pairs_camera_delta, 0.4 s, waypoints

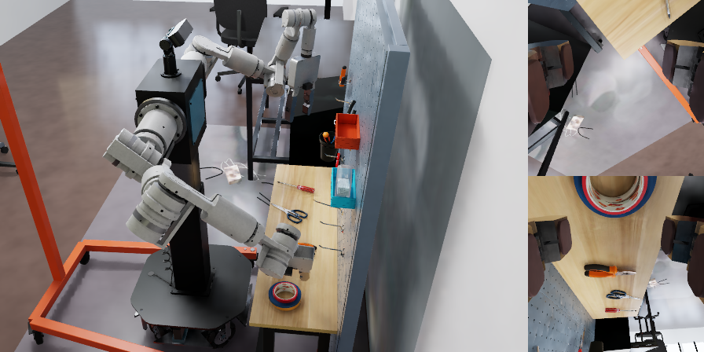R 78 328 1710, 3 41 91, -98 -16 11, 101. L 154 -276 2305, -8 82 56, -73 33 -60, 102. Camera 1359, 0 -83 -56

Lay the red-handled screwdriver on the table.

R: position x=-2 y=+3 z=+2 rotation rx=+0.4 ry=-0.2 rz=+0.2 grip=-1 | L: position x=+7 y=+57 z=+0
